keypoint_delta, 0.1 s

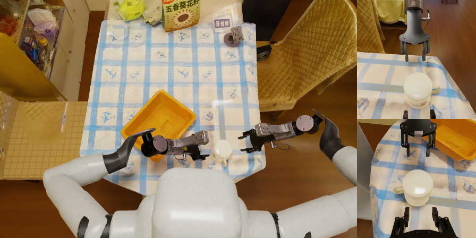R 276 1069 284, -76 65 -10, -14 -1 99, 44. L 115 1070 259, 76 64 11, 14 0 -99, 45. Camera 1174, 1 94 34, 100 -1 0

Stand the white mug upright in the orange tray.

R489527496499499504500499495 L513527500499500504500501496
